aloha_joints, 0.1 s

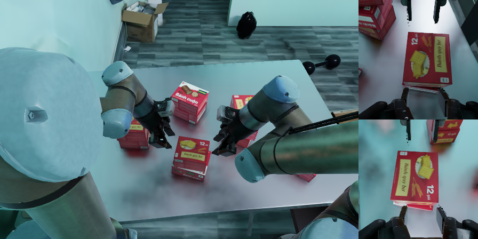R joints -56 -93 -147 -13 108 136, 347 -122 145, 6 42 -91, 99 -14 0, 48. L joints -93 -96 -135 -41 65 -83, 370 37 143, -7 -42 -91, -99 14 1, 48. Camera -111 8 884, 61 -1 -79, 0 -100 0
[-1.617, -1.682, -2.358, -0.720, 1.137, -1.457, 0.55, -0.969, -1.619, -2.574, -0.226, 1.890, 2.374, 0.55]

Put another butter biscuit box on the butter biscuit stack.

[-1.621, -1.680, -2.360, -0.715, 1.138, -1.445, 0.55, -0.954, -1.611, -2.593, -0.204, 1.880, 2.409, 0.55]
